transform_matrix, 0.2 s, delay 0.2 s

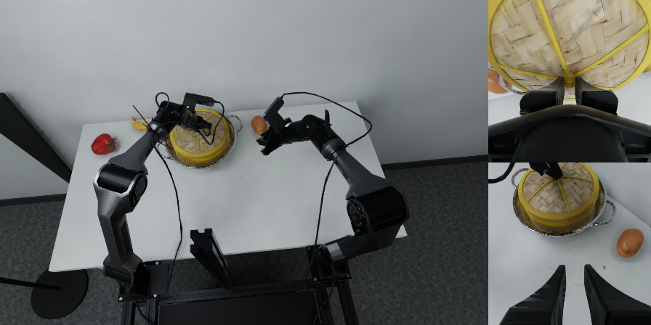R 353 -121 212, 41 53 -74, 78 -63 -2, 19. L 482 99 144, 45 -16 -88, 35 94 1, 13. Camera -142 -36 949, 49 -2 -87, -8 -100 -2
right matrix: 0.476 0.778 0.411 0.353 0.569 -0.629 0.530 -0.121 0.671 -0.019 -0.741 0.212; gripper: 0.019
left matrix: -0.821 0.349 0.453 0.482 0.312 0.937 -0.156 0.099 -0.479 0.013 -0.878 0.144; gripper: 0.013

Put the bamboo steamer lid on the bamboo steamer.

right matrix: 0.477 0.778 0.410 0.353 0.570 -0.629 0.529 -0.121 0.669 -0.018 -0.743 0.212
left matrix: -0.830 0.338 0.444 0.480 0.301 0.941 -0.153 0.100 -0.469 0.007 -0.883 0.138; gripper: 0.000
